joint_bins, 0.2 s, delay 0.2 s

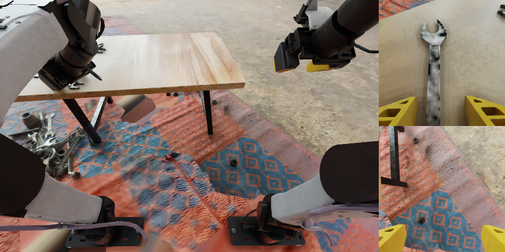R joints -13 82 114 -92 -6 -12, 278 -262 353, 50 0 -86, 2 -100 1, 66. L joints -1 82 89 -69 -46 -54, 312 337 301, 33 72 -61, 91 -41 1, 42. Camera -88 -3 554, 66 -1 -75, -1 -100 1

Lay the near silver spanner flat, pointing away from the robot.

131 130 131 127 125 121 176 128 128 127 128 129 129 0
